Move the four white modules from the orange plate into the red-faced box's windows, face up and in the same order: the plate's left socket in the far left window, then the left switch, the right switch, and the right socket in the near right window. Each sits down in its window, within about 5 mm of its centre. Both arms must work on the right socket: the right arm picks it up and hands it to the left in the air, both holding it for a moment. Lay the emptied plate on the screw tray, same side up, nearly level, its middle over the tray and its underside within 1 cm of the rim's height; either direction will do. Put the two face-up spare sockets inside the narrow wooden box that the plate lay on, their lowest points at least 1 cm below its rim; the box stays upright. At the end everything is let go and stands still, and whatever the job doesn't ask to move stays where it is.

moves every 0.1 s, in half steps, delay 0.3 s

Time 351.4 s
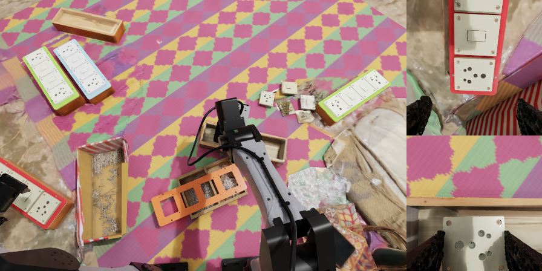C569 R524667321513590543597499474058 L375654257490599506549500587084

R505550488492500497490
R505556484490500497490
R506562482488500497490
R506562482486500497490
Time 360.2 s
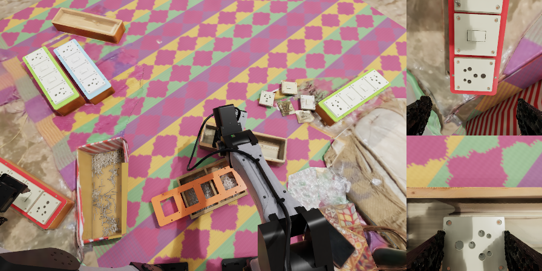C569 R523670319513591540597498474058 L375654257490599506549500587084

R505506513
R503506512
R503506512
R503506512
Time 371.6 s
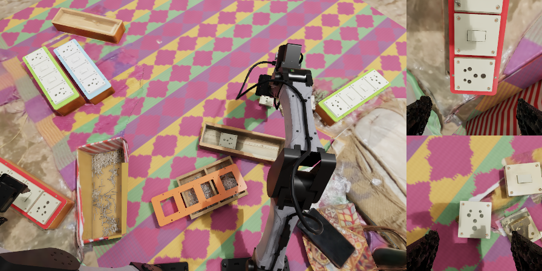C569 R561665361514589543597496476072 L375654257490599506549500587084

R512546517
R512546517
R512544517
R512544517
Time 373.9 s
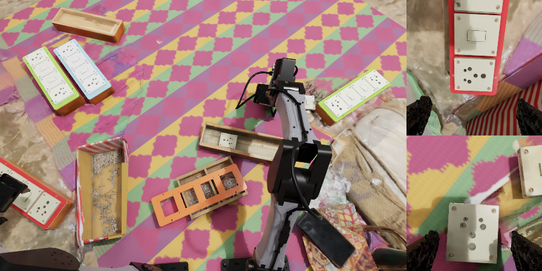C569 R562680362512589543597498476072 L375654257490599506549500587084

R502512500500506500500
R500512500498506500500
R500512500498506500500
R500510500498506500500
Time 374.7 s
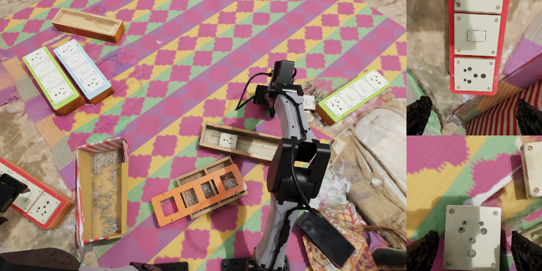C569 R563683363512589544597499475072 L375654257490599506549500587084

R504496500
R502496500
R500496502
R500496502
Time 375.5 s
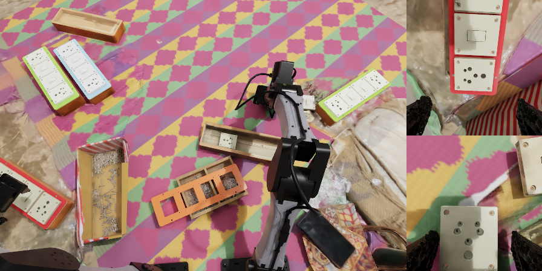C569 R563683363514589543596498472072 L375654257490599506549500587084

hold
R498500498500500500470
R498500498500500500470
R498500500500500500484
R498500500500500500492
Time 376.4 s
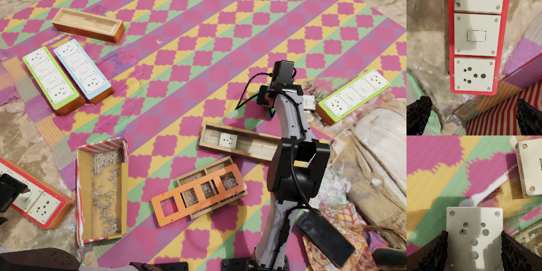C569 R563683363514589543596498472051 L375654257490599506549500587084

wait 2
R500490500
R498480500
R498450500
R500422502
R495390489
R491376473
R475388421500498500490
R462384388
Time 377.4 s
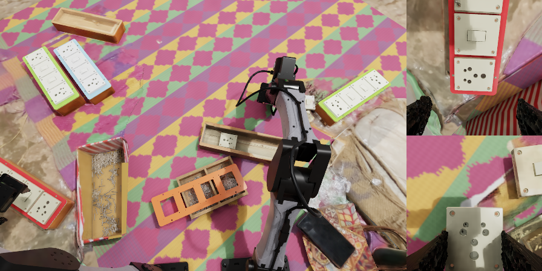C569 R563678363514589543596498472051 L375654257490599506549500587084

R449394363506496499490
R444410366510496499490
R448432374512496499490
R452448375510498499490
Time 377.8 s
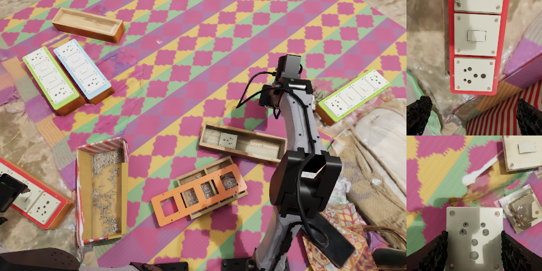C569 R559667347513592537596497473051 L375654257490599506549500587084

R457460385512500499490
R460466396512500499490
R473494429514500499490
R484522458512502499490
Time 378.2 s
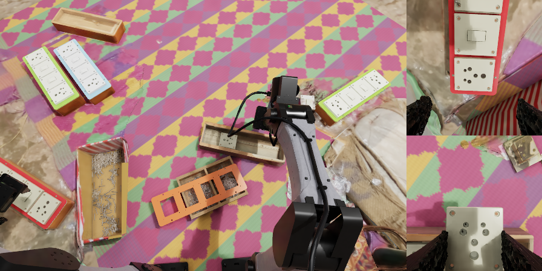C569 R551661326512593536597497476051 L375654257490599506549500587084

R495532489512502499490
R498530504514502499490
R498510516516500498490
R498504516516500498490
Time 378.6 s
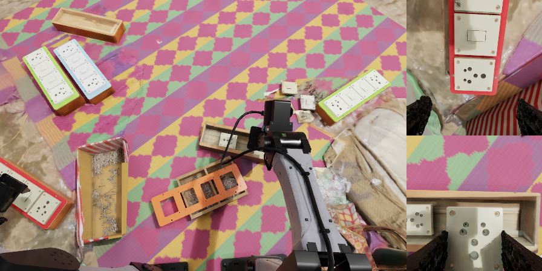C569 R547664312511593535597497476051 L375654257490599506549500587084

R499496514514500499490
R497496510510500499490
R497494508508500499490
R497494506508500499490
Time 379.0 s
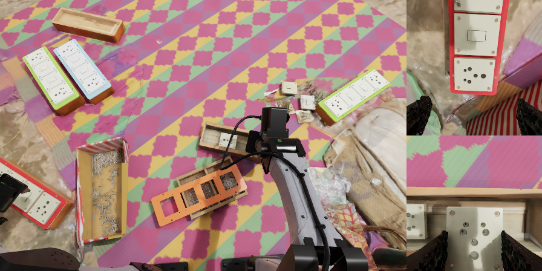C569 R547668312512592537597497476051 L375654257490599506549500587084

R497494506508500499490
R497494506508500499490
R498494504506500501490
R500492502
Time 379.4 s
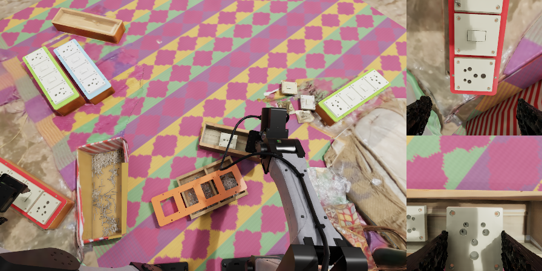C569 R547668313512591539597497476051 L375654257490599506549500587084

R500490502
R500490500
R500490500
R500492500
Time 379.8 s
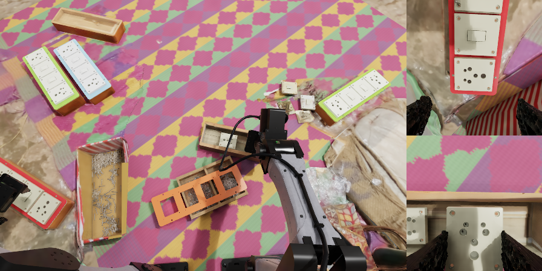C569 R547669313512591540597498476051 L375654257490599506549500587084

hold
hold
hold
hold
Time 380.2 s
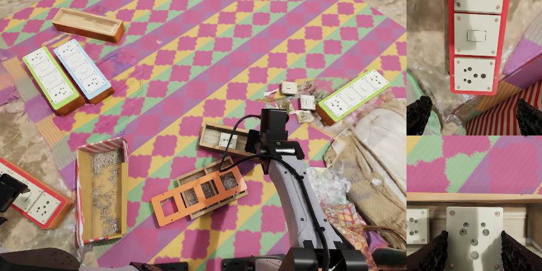C569 R547667313512590541597498476051 L375654257490599506549500587084

R500508498
R500514498
R500516498
R500518500
R500518504
R500520504
R500522504
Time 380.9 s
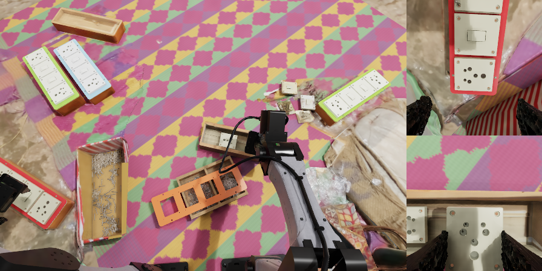C569 R547669313512591541597498476051 L375654257490599506549500587084

R500526504
R500528502
R500524502
R500520502
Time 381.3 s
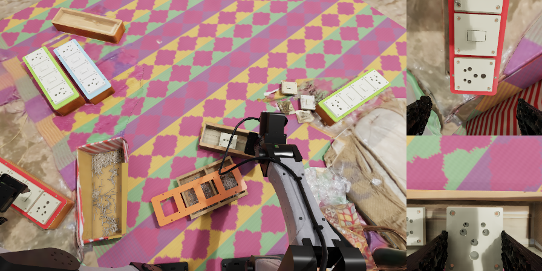C569 R547670313512590542597498476051 L375654257490599506549500587084

R500518502
R500518502
R500518500
R500518500
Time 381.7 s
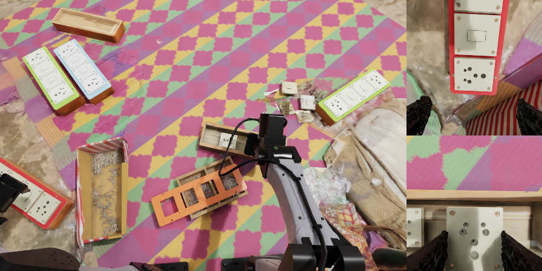C569 R547671313512590543597498476051 L375654257490599506549500587084

R500524500
R500530498
R500524498
R498520500
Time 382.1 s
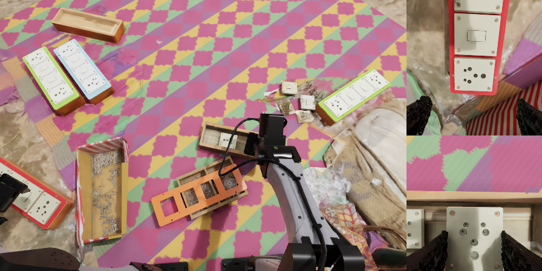C569 R547671313512590543597498476051 L375654257490599506549500587084

R498518504
R500518502
R500520500
R498522500
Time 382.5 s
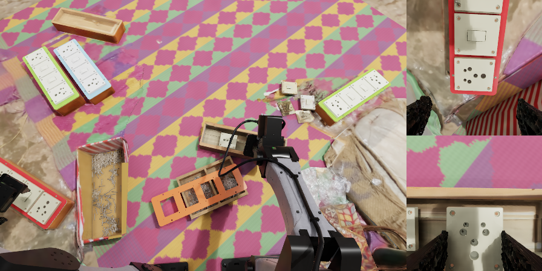C569 R547675313512590542597498476051 L375654257490599506549500587084

R500518502
R500520502
R498520502
R498518500
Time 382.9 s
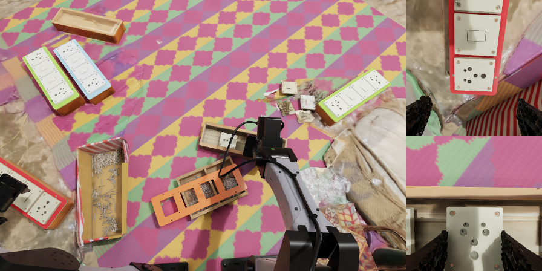C569 R547677313512590541597498476051 L375654257490599506549500587084

R498522500
R498522500
R498520500
R498514500
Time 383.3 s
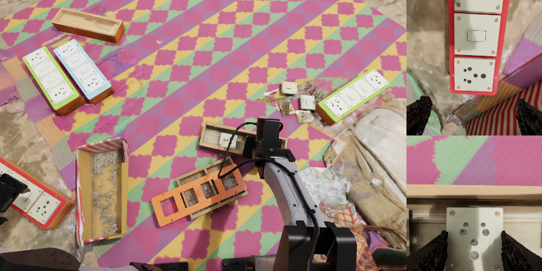C569 R547679313512590541597498476051 L375654257490599506549500587084

R498508502
R498506502
R498506500
R498506500
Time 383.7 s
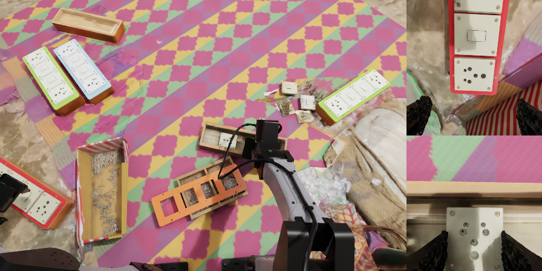C569 R547681313512590542597498476051 L375654257490599506549500587084

R498506500
R498504500
hold
hold
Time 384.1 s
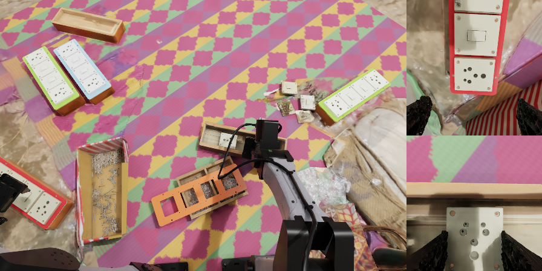C569 R547681313512590541597498476051 L375654257490599506549500587084

R500502500500500500526
R500502500500500500526
R500502500500500500518
hold
hold
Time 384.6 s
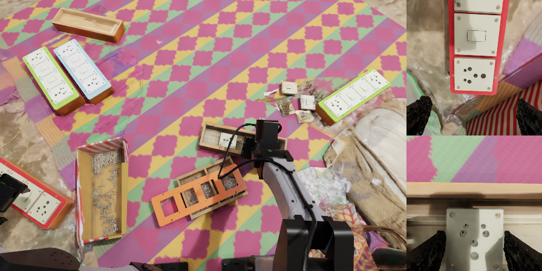C569 R547682313512590541597498475067 L375654257490599506549500587084

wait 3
R500488498
R500478498
R500448498
R500418498
R500386498
R500362502
R500374496
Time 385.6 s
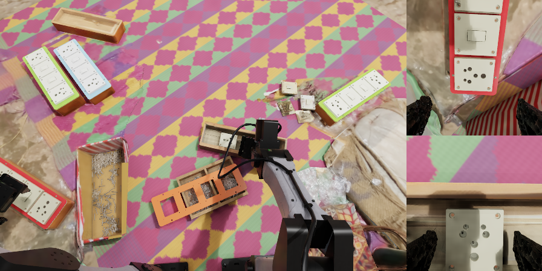C569 R547681313512591540597498475076 L375654257490599506549500587084

R501396488
R500426480
R500440480
R500446482
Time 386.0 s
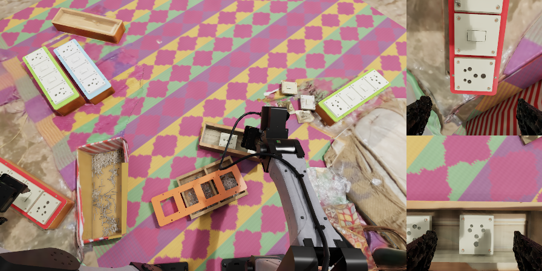C569 R547665316512589543597499475076 L375654257490599506549500587084

R501448488
R501452492
R501454494
R500456496506500499500
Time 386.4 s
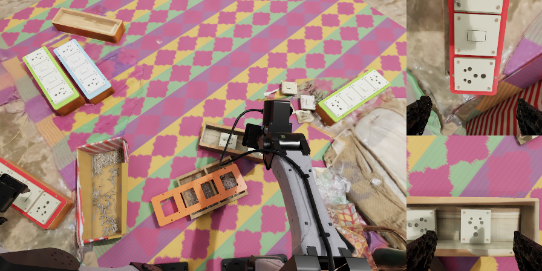C569 R546660314512591539597498475076 L375654257490599506549500587084

R502456498506500499500
R502454498508500499500
R502454500508500499500
R502460500508500499500
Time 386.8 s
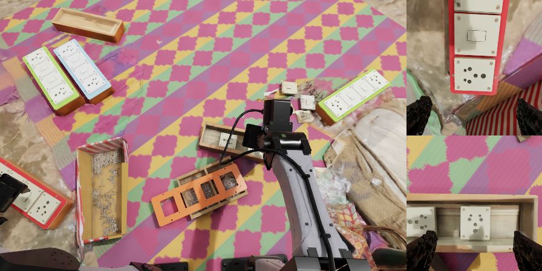C569 R546660314512592538597498475076 L375654257490599506549500587084

R502478500
R502498496
R500506496
R500506498
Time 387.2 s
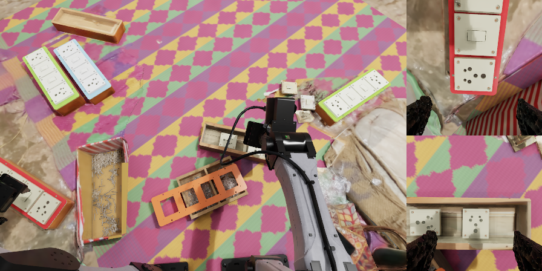C569 R546654314512590542597499475076 L375654257490599506549500587084

R502506500
R502504500
R502504500
R500504500
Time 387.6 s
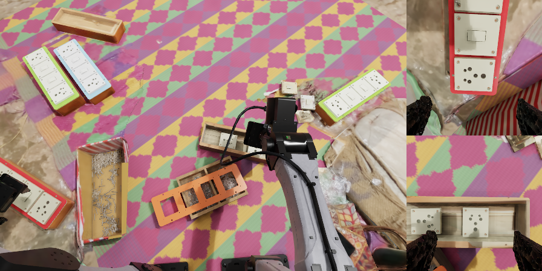C569 R546654313512590542597499475076 L375654257490599506549500587084

R502504500
R502504500
R502504500
R500504500
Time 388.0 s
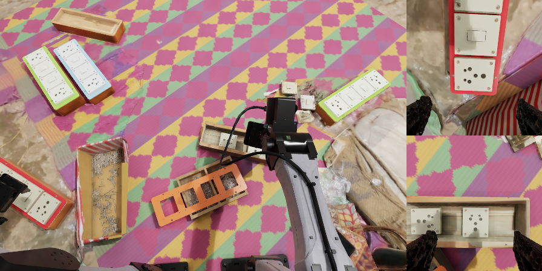C569 R546654313512590542597499475076 L375654257490599506549500587084

hold
R500504500
R502504500
R502504500
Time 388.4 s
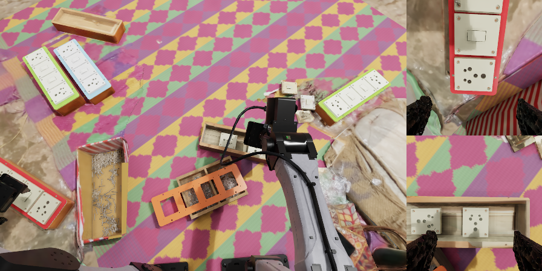C569 R546654313512590542597499475076 L375654257490599506549500587084

R502504500
hold
hold
hold
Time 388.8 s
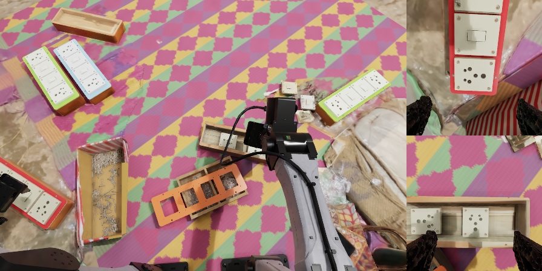C569 R546654313512590542597499475076 L375654257490599506549500587084

done
